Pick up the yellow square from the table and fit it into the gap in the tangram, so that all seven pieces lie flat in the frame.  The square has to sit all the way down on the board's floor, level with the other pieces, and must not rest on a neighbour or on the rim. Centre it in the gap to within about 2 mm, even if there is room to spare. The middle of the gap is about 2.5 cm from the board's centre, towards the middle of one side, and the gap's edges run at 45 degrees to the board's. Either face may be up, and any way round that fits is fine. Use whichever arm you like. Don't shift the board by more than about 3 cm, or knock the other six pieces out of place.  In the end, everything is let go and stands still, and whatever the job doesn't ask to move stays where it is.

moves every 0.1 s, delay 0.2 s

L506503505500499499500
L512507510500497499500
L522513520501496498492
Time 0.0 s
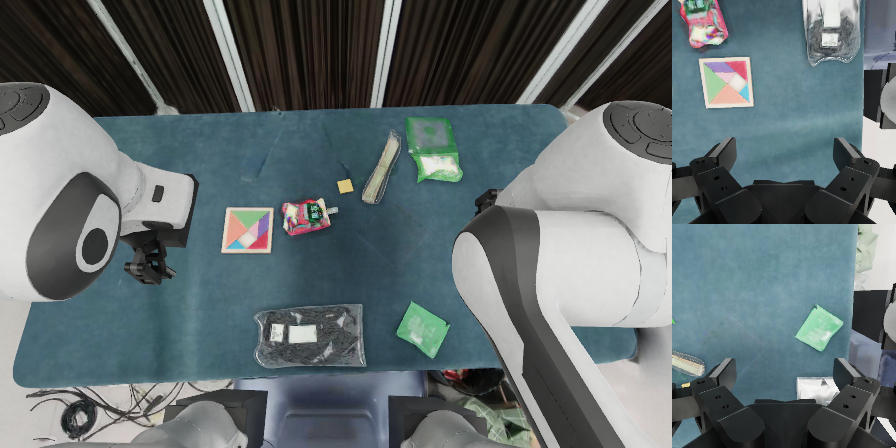C569 R565639288499600499500499400085e564553170 L443640291500600497496497400085e439552176

L531520527500495498492
L530521526499495498493
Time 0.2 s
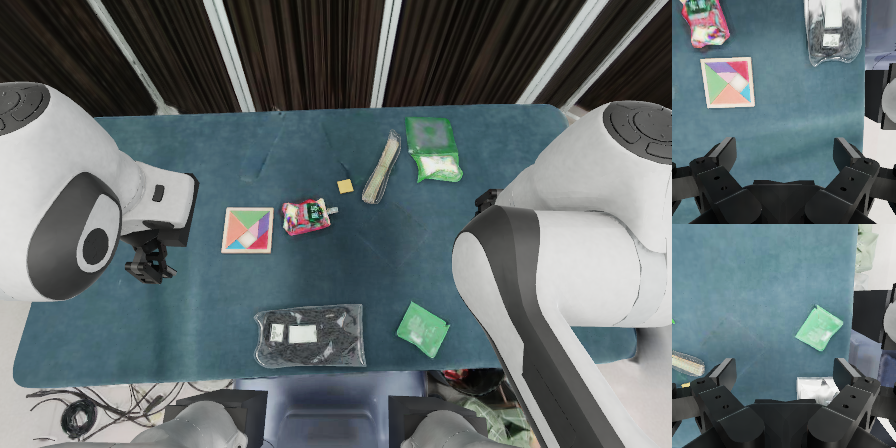C569 R565639288499600499500499400085e564553170 L444640293500600498497498400084e439552176

L532524528498495498500
L534524532498495497500
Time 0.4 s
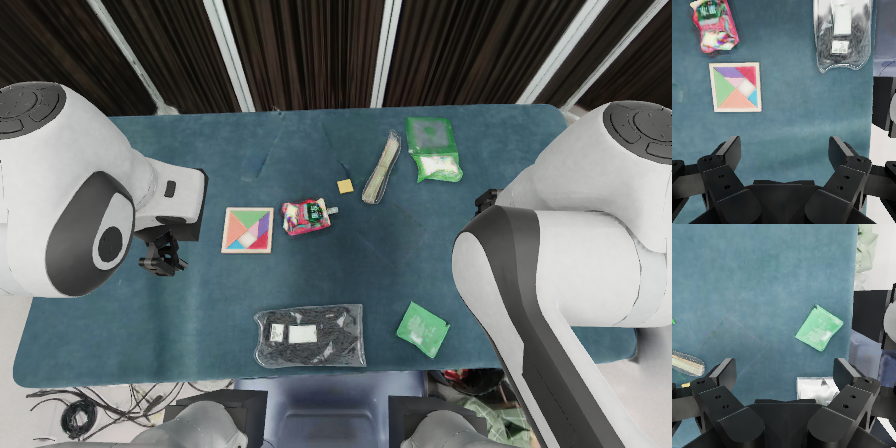C569 R565639288499600499500499400085e564553170 L448642296501600500499500400077e440551179

L536524534498495497500
L538526535498495497493
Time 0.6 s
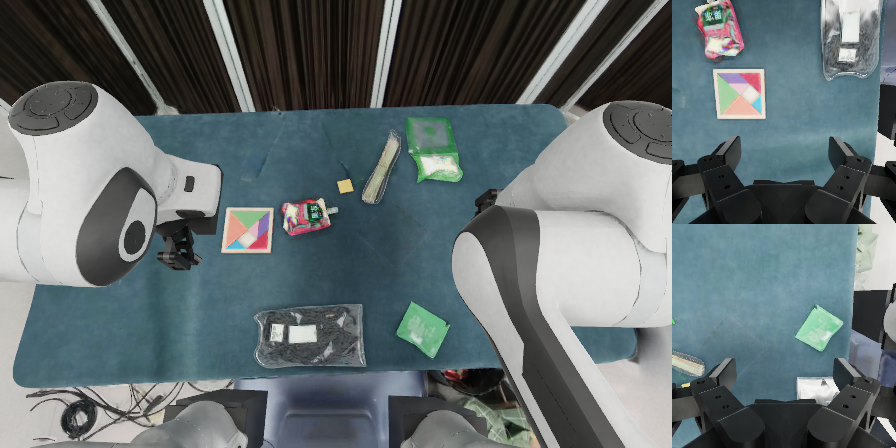C569 R565639288499600499500499400085e564553170 L452645299502600500500500400077e440549184

L539527536498495497493
L538527536498495497494
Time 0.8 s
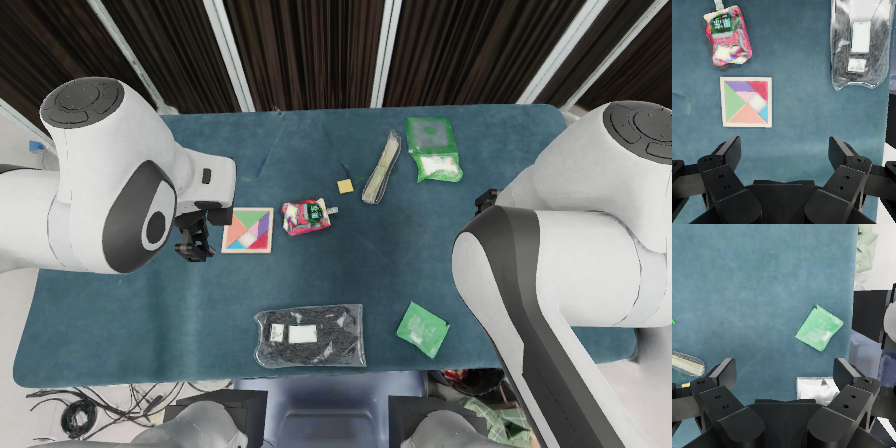C569 R565639288499600499500499400085e564553170 L457648304502600500502500400076e441547190

L538528536498495497500
L538528536498495497500
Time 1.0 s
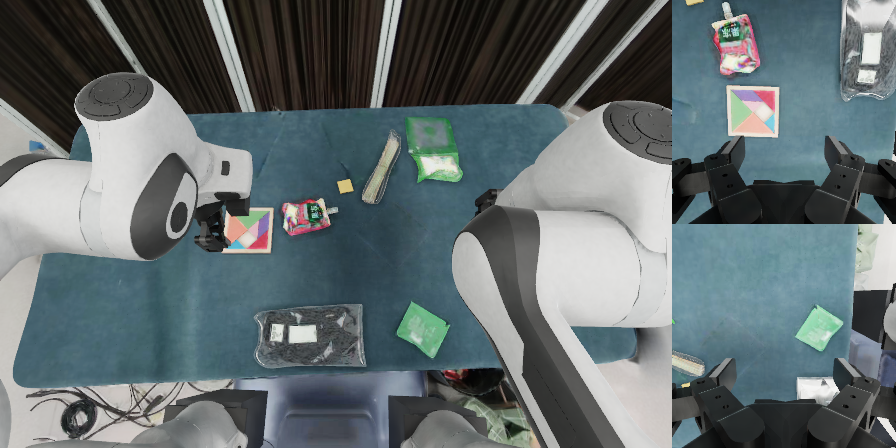C569 R565639288499600499500499400085e564553170 L462651308503600500504500400070e441546197

L538528535498495497500
L539528535498495497492
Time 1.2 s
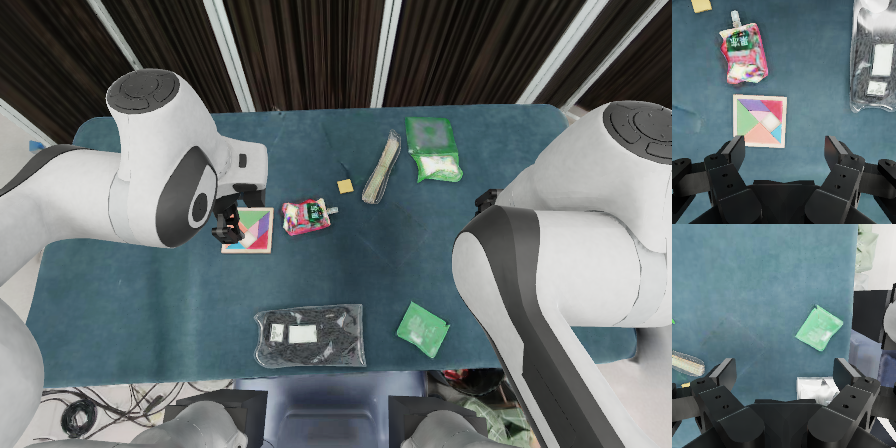C569 R565639288499600499500499400085e564553170 L466654313504600500505500400070e442545204

L539529535499495497492
L539529535499495497493
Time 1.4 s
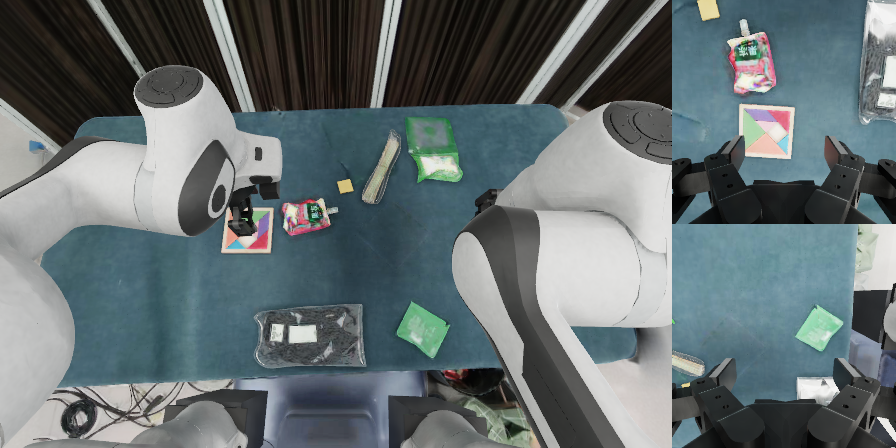C569 R565639288499600499500499400085e564553170 L471658317505600500507500400069e443545211

L539530534499495497500
L538531534499495498500
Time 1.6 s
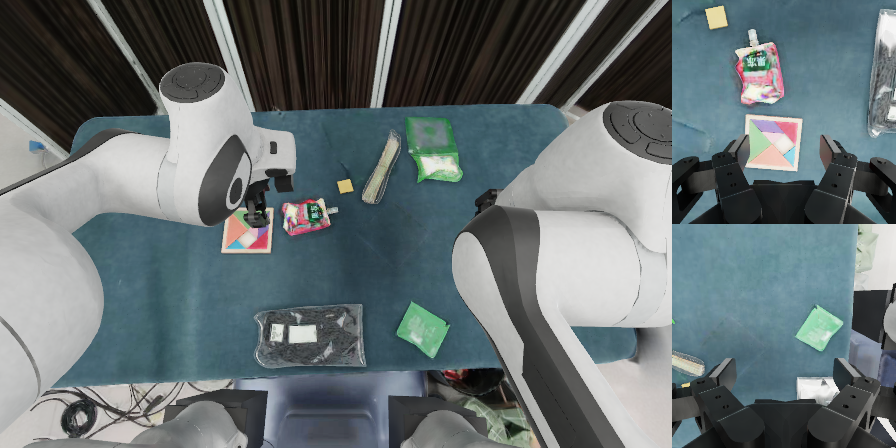C569 R565639288499600499500499400085e564553170 L476661321506600501508500400062e445545218

L537531534499495498500
L536532535499496498492
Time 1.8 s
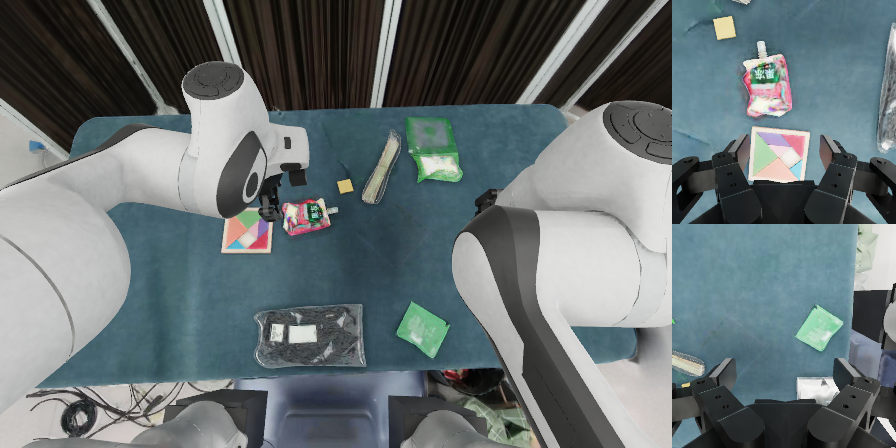C569 R565639288499600499500499400085e564553170 L481664325507600501510500401062e446546224

L535533535499496499492
L533533535499496499493
